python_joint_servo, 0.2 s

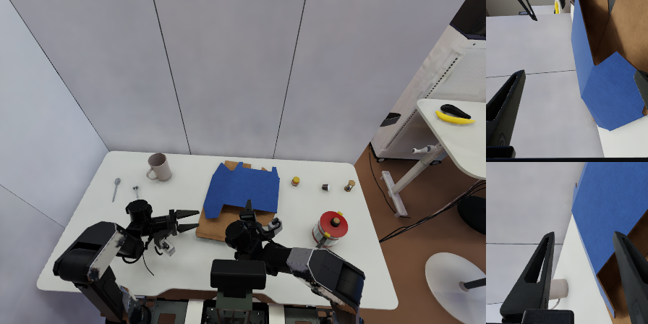R joints 62 111 -59 -23 -60 102, 326 -33 129, 96 -4 -27, -27 -24 -93, 51. L joints -4 101 -18 -64 -68 110, 279 158 107, 28 -95 -12, -3 12 -99, 96. Camera -45 -3 853, 62 1 -78, 5 -100 3
right.servo_j([1.080, 1.940, -1.023, -0.409, -1.047, 1.785])
right.gripper.move(0.051)
left.servo_j([-0.076, 1.755, -0.311, -1.125, -1.189, 1.913])
left.gripper.move(0.096)

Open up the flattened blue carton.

right.servo_j([1.104, 2.024, -1.073, -0.400, -1.066, 1.880])
right.gripper.move(0.050)
left.servo_j([-0.038, 1.771, -0.339, -1.066, -1.228, 1.948])
left.gripper.move(0.097)
